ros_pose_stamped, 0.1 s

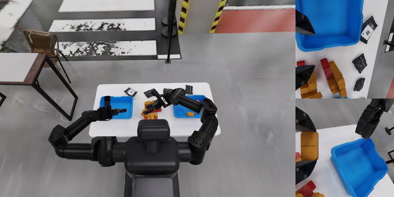R 430 46 197, -10 76 -65, 87 -25 -43, 57. L 439 239 196, 49 -44 -75, -17 -89 42, 61. Camera -197 2 1437, 52 2 -86, 0 -100 -2
right_pose: {position: {x: 0.4296, y: 0.0462, z: 0.1969}, orientation: {x: -0.771, y: -0.478, z: -0.173, w: 0.384}}
right_gripper: {position: 0.0567}
left_pose: {position: {x: 0.4392, y: 0.2387, z: 0.1961}, orientation: {x: 0.934, y: -0.025, z: 0.271, w: 0.230}}
left_gripper: {position: 0.0612}

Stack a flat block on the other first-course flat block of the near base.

right_pose: {position: {x: 0.4266, y: 0.0420, z: 0.1939}, orientation: {x: -0.765, y: -0.537, z: -0.158, w: 0.318}}
right_gripper: {position: 0.0160}
left_pose: {position: {x: 0.4411, y: 0.2455, z: 0.1947}, orientation: {x: 0.950, y: -0.018, z: 0.270, w: 0.158}}
left_gripper: {position: 0.0599}
